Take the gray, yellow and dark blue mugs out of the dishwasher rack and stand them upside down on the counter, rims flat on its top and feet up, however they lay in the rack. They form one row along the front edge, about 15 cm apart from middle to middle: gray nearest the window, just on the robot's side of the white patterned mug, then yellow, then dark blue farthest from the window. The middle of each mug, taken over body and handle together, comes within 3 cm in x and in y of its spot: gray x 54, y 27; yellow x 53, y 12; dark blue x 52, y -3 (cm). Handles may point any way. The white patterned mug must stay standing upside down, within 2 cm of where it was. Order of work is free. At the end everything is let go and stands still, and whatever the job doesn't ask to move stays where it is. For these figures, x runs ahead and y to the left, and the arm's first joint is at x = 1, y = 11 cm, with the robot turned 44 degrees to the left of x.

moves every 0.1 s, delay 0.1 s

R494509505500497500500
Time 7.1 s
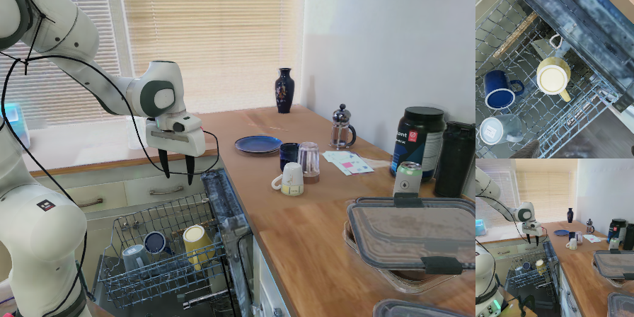C523 R451609468502600501585499447083e400495373

R488517511500494500500
R479531520500491499500
R475537524500489499500
R470543527499487499500
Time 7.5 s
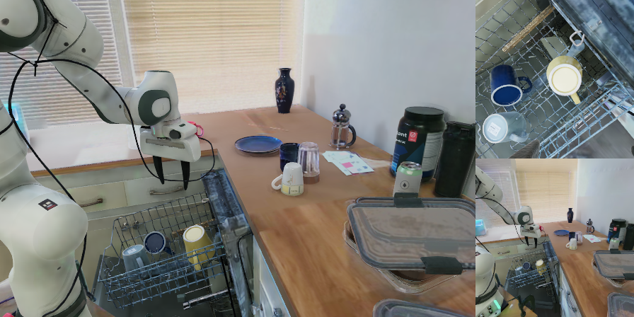C523 R443620475503600501591498459083e403495380

R470544529499486499500
R469545531499486499500
R469546531500486499500
R469546530500486499500
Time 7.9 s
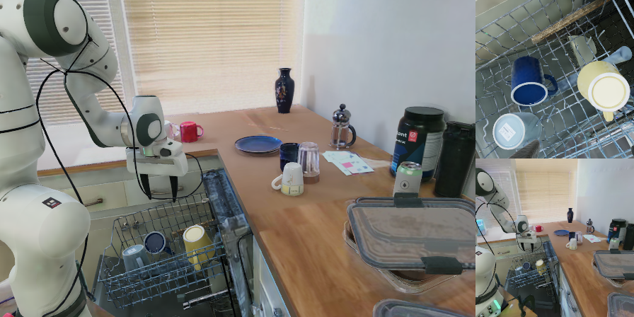C523 R429639486503600500598497480083e410500399

R470545530500486499500
R474547528499488499500
R477550526500490499500
R487549517500493499500
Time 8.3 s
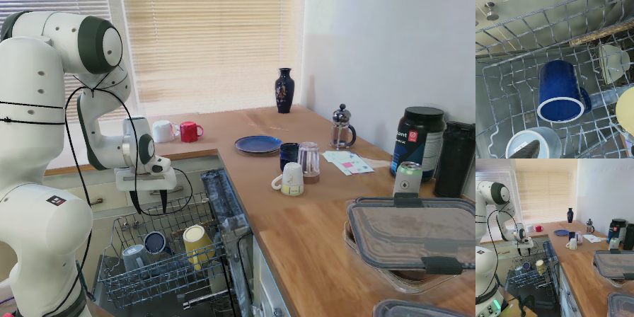C523 R416660497504600499600496498083e415510417

R494544511500496499500
R501530505
R501522505
R501510502
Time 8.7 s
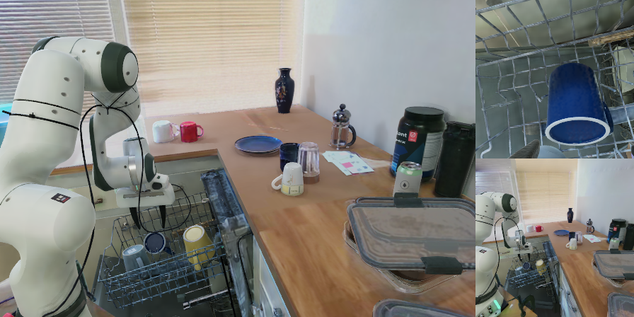C523 R415674499505600499600495502083e416519429

R501503502
hold
hold
hold
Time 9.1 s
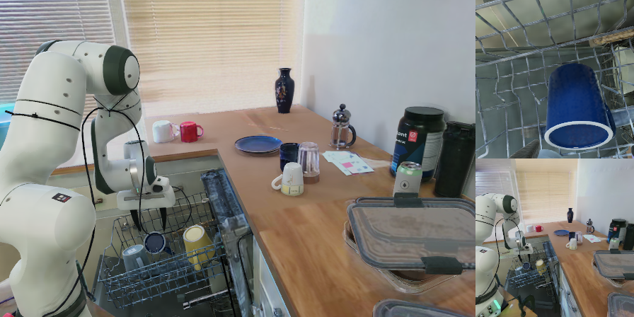C523 R415675499505600500600495502083e416522432

hold
R501510503
R502520507
R501527510
R502526509
R502518506
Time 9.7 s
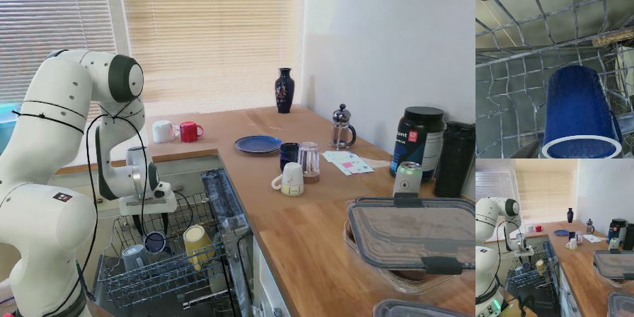C523 R416684502505600499600495502083e416527436

R501516504
R500513502
R500512502
R501509502
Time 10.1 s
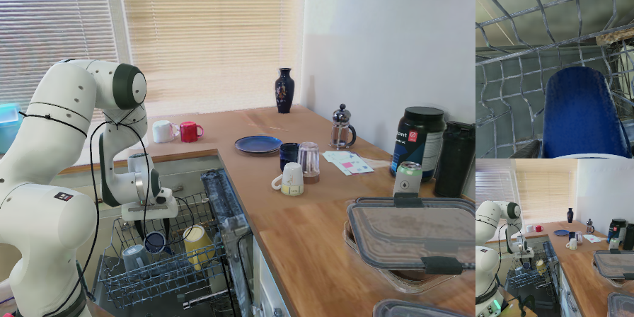C523 R416689502505600499600495502083e416531439

R501509502
R500507501
R500505501
R500502501
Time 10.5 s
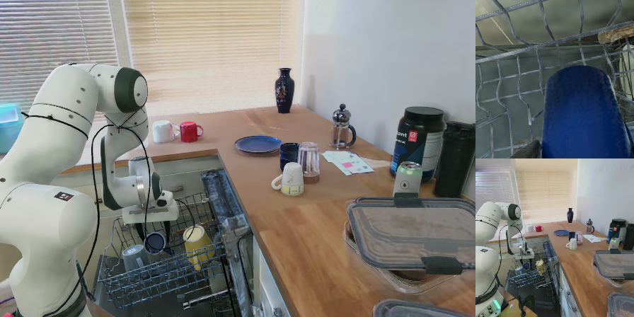C523 R416691502505600499600495502083e416533440

hold
hold
hold
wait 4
R500500500500500499460
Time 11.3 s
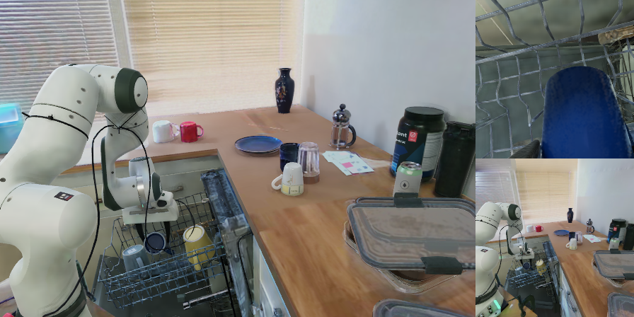C523 R416692503505600499600495502083e416534441

R500500500500500499460
R500500500500500499460
R500500500500500500460
R500500500500500500460
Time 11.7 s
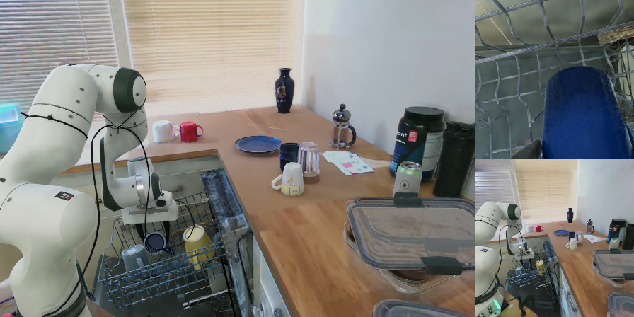C523 R416692503506600499600494502081e415533440

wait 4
R498489499
R497478498
R495465496
R495460495
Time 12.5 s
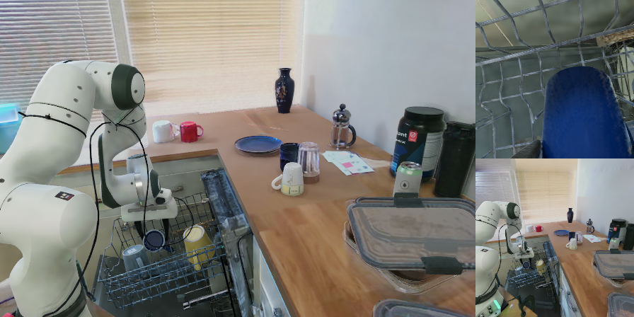C523 R415685502506600500600494502081e415528437

R494456494
R493452493
R492442492
R491437490
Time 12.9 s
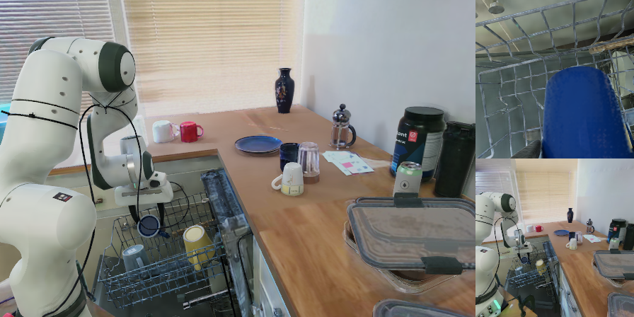C523 R413665501506600500600494502081e413515424

R497436482498500501490
R503439475497501502490
R515448465495502502490
R521455459493503502490
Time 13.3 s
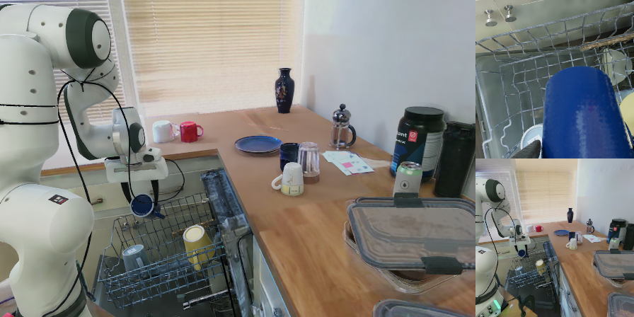C523 R414641492505600496600495500081e409502405

R526464453492504503490
R528467453492504503490
R530469452492503503490
R530469452492503503490
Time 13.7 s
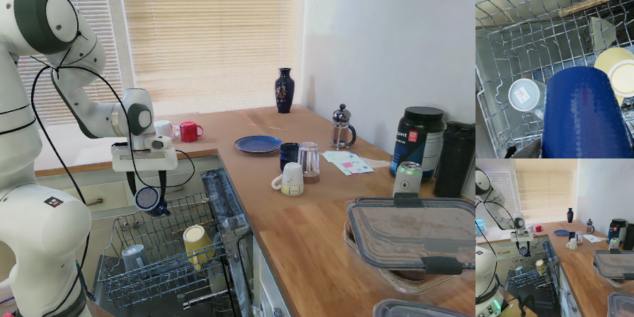C523 R427627473502599484600497494081e404496387

R529468452493504503490
R529468452493504503490
R528469452492503503490
R530470453492503503490
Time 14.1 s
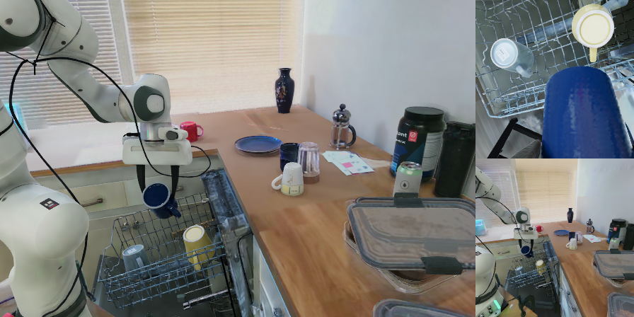C523 R440615453497596473599500488081e400495374

R532470453492503503490
R531469453492504503490
R533471453492504502490
R534473455492503503490
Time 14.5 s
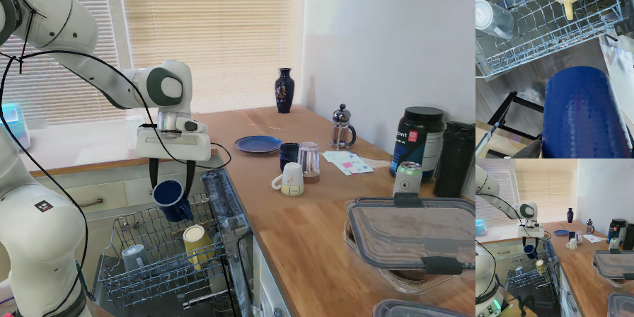C523 R455603434492592463598501481081e398495368

R538476455492503503490
R540478456492504503490
R543482459491503503490
R543485460491503504490
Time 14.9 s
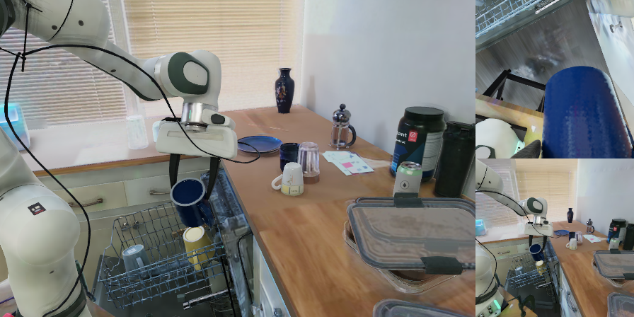C523 R472595415486587453597502475081e401495369

R546487462492504503490
R548488462492504503490
R549491463492503503490
R550494467492503503490
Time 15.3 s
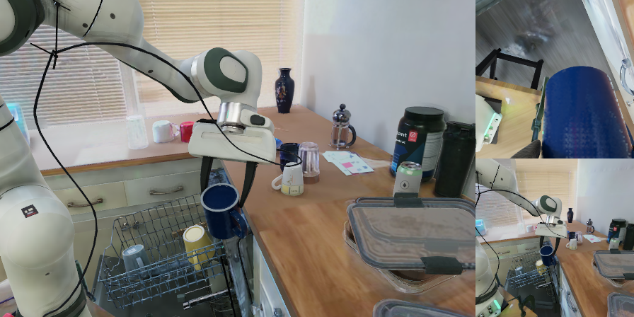C523 R493591398480580444595502469081e412496376

R552496467492503503490
R552496467492504504490
R552497468492504504490
R552496469493504503490
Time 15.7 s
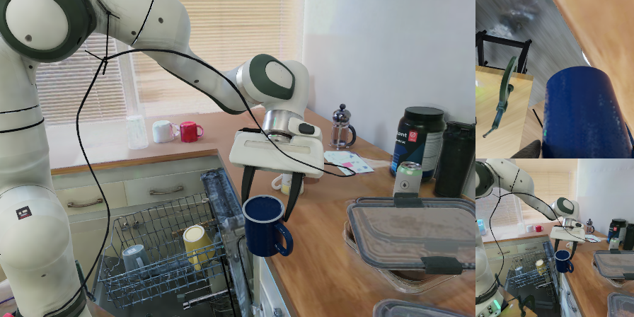C523 R515591384474572436593501463081e428501386

R545503473494503503490
R538509476495503503490
R523520486496501502490
R513523493498500502490
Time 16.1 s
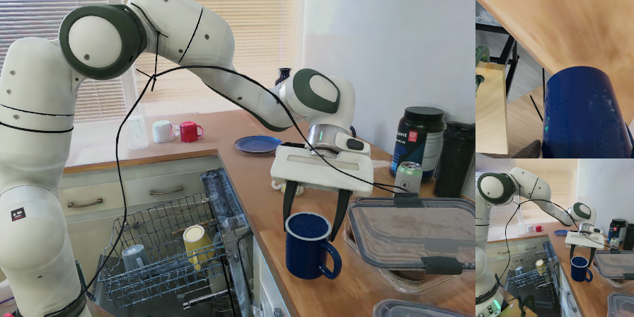C523 R532596374470566432591500459081e442508392

R502518499
R499512500
R499505501
R498501501
